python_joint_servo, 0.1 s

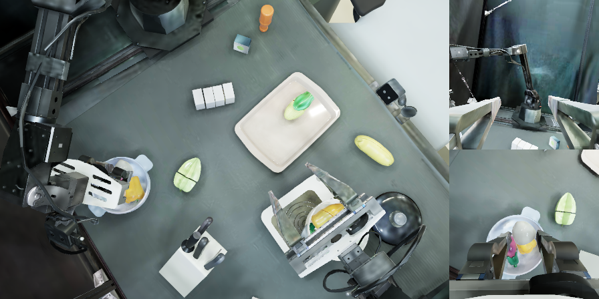R joints -50 27 -10 13 90 4, 274 -168 102, -36 -2 -93, -54 82 19, 36. L joints 8 -5 56 3 -66 -11, 49 38 270, 7 -97 25, -99 -3 15, 60. Camera 161 26 758, -12 -17 -98, -82 57 0
right.servo_j([-0.875, 0.467, -0.175, 0.230, 1.575, 0.065])
right.gripper.move(0.036)
left.servo_j([0.133, -0.084, 0.973, 0.060, -1.143, -0.187])
left.gripper.move(0.060)

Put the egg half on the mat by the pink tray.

right.servo_j([-0.878, 0.464, -0.176, 0.229, 1.575, 0.068])
right.gripper.move(0.016)
